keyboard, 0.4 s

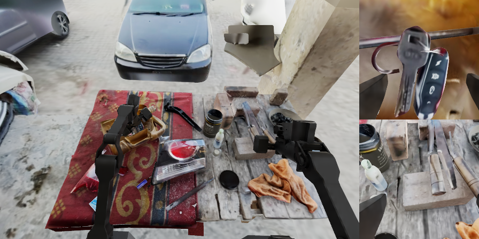R 377 585 411, 2 66 75, 100 1 -4, 86. L -214 812 663, 0 91 42, 76 -27 59, 73. Camera 851, 2 75 66, 100 -3 0

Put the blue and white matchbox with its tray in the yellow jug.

L> a1 r5 s2 x4
